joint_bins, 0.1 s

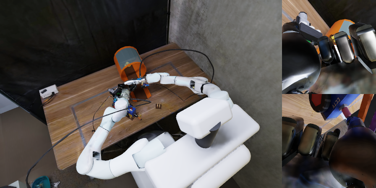R joints -7 -35 -70 -71 15 23 15, 558 93 167, -37 87 -33, -92 -39 1, 25, tips 35 -139 243, 38 -172 242, 32 -137 143, 51 -142 133, 63 -143 118. L joints 30 63 36 -139 98 -38 -31, 555 145 249, 84 39 -38, 41 -91 -2, 52, tips -47 136 237, -47 199 237, -17 148 143, 1 156 132, 19 160 122. Camera -127 333 1249, 48 -28 -83, -50 -86 0

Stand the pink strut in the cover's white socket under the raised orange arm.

128 128 128 128 128 128 128 77 128 128 128 128 128 128 128 128 128 128 128 128 128 128 128 128 128 129 129 130 129 130 20 128 128 128 128 128 128 128 128 128 128 128 128 128 128 128
